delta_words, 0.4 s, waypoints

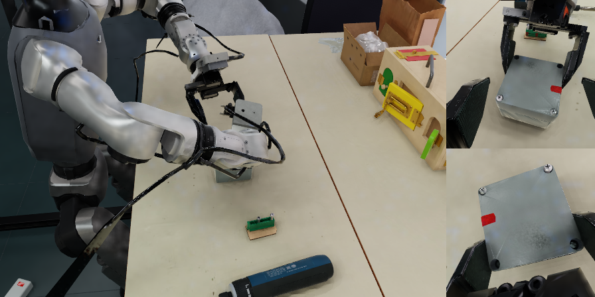R 21 528 605, -12 69 71, 99 0 17, 75. L 4 469 658, 38 39 -84, -91 -2 -42, 78. Camera 580, 0 65 76, 100 -1 0

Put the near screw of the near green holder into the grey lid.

R down 1 near 1 open 5 L right 0 open 1
